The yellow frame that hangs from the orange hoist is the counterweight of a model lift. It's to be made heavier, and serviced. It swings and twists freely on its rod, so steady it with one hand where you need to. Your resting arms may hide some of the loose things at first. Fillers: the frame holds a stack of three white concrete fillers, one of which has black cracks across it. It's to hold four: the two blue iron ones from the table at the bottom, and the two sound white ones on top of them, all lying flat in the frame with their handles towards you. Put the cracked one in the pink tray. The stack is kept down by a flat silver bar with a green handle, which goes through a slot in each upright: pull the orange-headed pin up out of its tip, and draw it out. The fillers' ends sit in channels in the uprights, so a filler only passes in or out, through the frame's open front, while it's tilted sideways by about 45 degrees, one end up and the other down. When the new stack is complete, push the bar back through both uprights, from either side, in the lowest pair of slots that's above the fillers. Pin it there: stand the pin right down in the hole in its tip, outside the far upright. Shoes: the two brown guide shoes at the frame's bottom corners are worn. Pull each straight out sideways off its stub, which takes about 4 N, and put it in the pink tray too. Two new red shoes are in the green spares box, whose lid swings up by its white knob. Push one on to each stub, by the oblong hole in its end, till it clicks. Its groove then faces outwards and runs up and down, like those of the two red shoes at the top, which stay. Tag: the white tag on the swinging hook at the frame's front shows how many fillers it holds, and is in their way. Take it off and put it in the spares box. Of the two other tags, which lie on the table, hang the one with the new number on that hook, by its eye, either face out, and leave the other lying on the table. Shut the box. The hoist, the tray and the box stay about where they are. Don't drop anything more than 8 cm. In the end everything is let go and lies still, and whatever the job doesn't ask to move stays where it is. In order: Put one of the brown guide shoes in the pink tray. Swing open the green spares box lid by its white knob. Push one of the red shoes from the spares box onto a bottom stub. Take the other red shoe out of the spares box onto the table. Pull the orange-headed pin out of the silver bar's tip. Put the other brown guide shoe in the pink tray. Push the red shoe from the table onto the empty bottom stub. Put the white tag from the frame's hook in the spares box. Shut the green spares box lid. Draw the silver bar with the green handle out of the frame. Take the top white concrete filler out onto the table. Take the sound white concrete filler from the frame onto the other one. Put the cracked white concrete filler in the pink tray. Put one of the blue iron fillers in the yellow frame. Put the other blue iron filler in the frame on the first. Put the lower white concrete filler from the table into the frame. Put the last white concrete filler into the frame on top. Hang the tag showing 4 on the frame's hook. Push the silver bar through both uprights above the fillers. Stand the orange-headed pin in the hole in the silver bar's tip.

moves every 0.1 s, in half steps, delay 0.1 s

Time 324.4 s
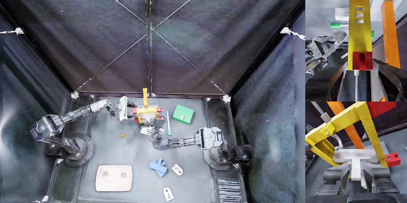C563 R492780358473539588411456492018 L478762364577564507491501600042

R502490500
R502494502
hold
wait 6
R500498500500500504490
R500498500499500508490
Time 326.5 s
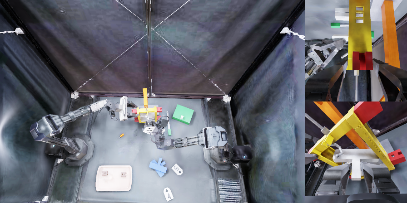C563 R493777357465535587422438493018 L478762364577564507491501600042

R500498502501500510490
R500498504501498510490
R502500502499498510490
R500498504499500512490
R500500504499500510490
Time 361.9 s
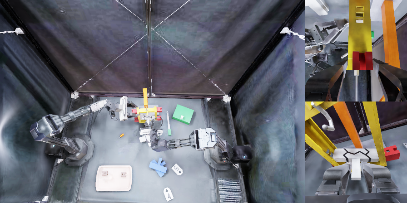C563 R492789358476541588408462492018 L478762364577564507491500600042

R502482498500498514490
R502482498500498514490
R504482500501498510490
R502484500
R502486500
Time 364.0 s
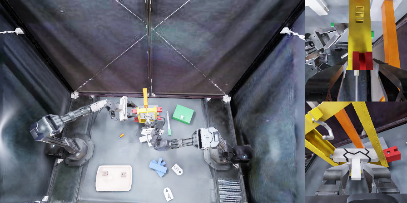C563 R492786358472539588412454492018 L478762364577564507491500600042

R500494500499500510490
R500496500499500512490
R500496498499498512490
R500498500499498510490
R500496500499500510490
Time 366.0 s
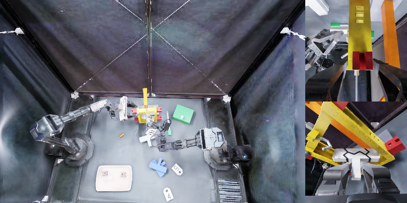C563 R493783354459530586432427493018 L478762364577564507491500600042

R502506464
R503508471500504498490
R503510477
R501510476
R497510476
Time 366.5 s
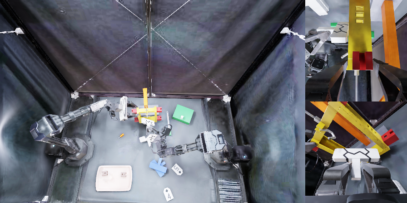C563 R494783346460530587433426494018 L478762364577564507491500600042

R498510478
R496512480
R496512480
R497516488501500494490
R498518496501500494490
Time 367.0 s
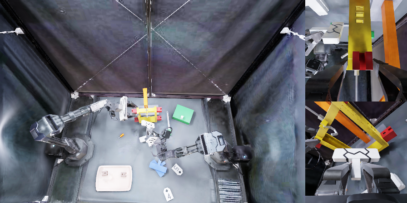C563 R494782343460529587433426494018 L478762364577564507491500600042

R498516500501502494490
R498516500501502494490
R498516500
R498516498
R498516500
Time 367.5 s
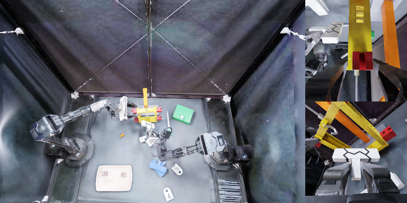C563 R494782343460530587433426495018 L478762364577564507491500600042

R498514498
R498514498
R498514498
R498514498
R498514498
R498512498
R498506498
R500504498
hold
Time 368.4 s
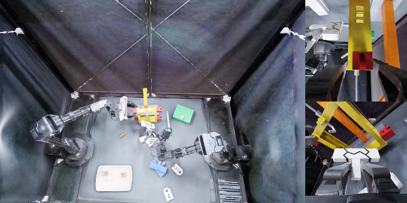C563 R493784343461530587431428494018 L478762364577564507491500600042

hold
R500504498
R500504498
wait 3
R498500478500498498490
R495502456502496496490
R471504425505488487490
R451506407507482477490
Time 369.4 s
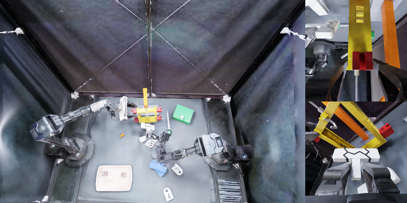C563 R492785336460530586429430491018 L478762364577564507491500600042

R436506399509476471490
R430508397509472469490
R424506398509470469490
R422508398509468471490
R420506398509466473490
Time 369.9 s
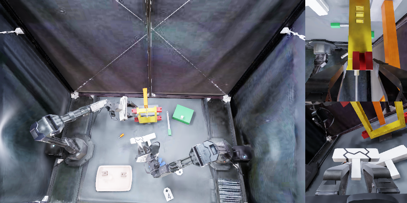C563 R476787313450535579418453468018 L478762364577564507491500600042

R420506398511466473490
R418506399511464473490
R418506397511462475490
R418506395512460479490
R417504393512458481490
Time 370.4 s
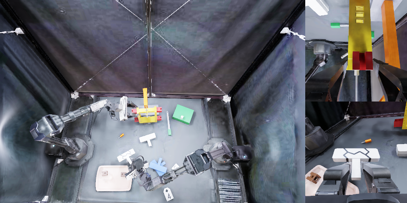C563 R460790293439539569421476444018 L478762364577564507491500600042

R419506390512454483490
R419508390510454485490
R426518398511454489490
R431524403511456491490
R453540441506474497490
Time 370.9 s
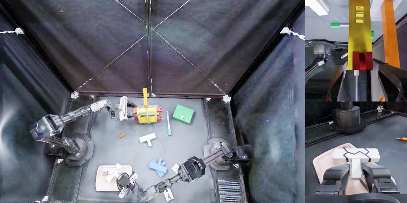C563 R444796270425543550443497418018 L478762364577564507491500600042

R475548473498490504490
R487536491497496506490
R490518497495498507490
R492502501496500504490
R498500502496502500490
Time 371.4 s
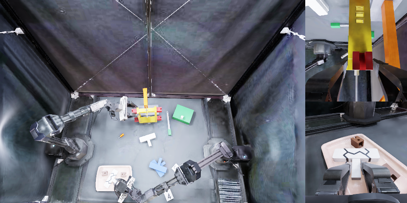C563 R441806264421542545451500413018 L478762364577564507491500600042

R498500504496502500514
R498498502496502500511
R498500502496502500508
R496496502
R498496502
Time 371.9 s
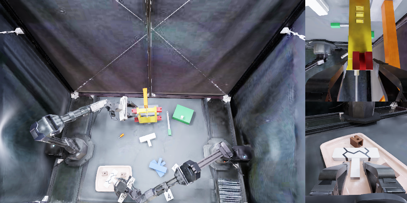C563 R441806264422543545450500414028 L478762364577564507491500600042

R498496502
R498496502
R496494502
R496496500
R498498502
R498496502
R496496502
R496496502
R498496502
R496496502
R496496502
hold
R498496502
R498496502
R498496500
R498496500
R498496502
R498496502
R498496502
R498496502
R498496502
R498496502
R498496500
R498496502
R498496500
R498496502
R498474500
R498452502
R498430504498494500508
R501412508500490498508
R506412515501472494505
R515430526505458487500
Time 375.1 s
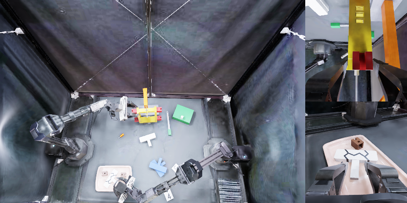C563 R442802264422546542455505411035 L478762364577564507491500600042

R527446539502444486500
R539456546500436484500
R555464544494430485500
R569472542488428485500
R587476542481428490500
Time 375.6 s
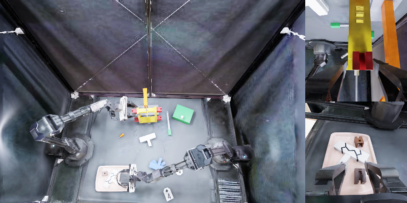C563 R451798271419558505502510401035 L478762364577564507491500600042

R600476545475428493500
R612474544474430499500
R618476545474432505500
R623476540479434506500
R627478538483436508500
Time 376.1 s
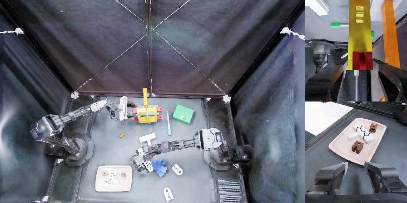C563 R476797283436558450559496419035 L478762364577564507491500600042

R627476538485438510500
R627476540485440510500
R625476540487444510500
R623476540487446510500
R604478532489456507500
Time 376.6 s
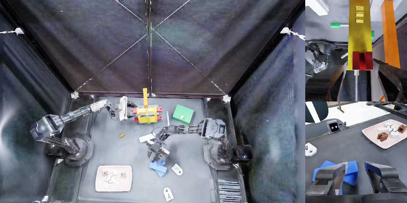C563 R501794292460550424588497452035 L478762364577564507491500600042

R585482524489466505500
R550486510492482503500
R525490503494494499500
R510492499
R506492497
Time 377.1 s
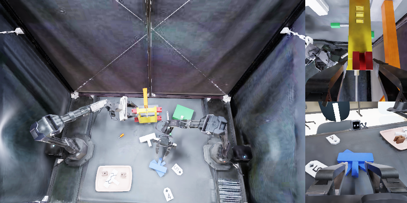C563 R513793297474547415595499470035 L478762364577564507491500600042

R504492498
R504492498494502499500
R504490498
R504494500
R502496502
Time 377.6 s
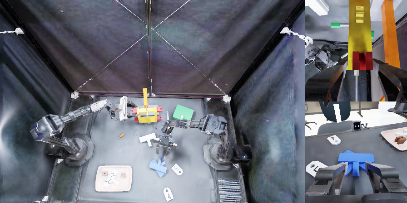C563 R513792296475546415596498471035 L478762364577564507491500600042

R502494500
R502494500
R502494500
R502494500
R502494500
R502494500
R502494500
R502494500
R502494500
R502494500
R502494500
R500496502
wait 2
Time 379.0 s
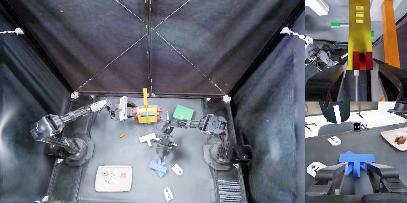C563 R514792296474545414595497470035 L478762364577564507491500600042

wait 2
R502504496
R501512492498502496500
R498524482
R493538475
R494548466
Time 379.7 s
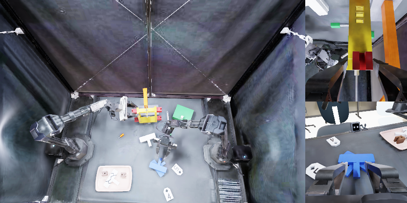C563 R513793295473544414595497468035 L478762364577564507491500600042

R496548464
R497538472
R500536482
R501536488
R503528492
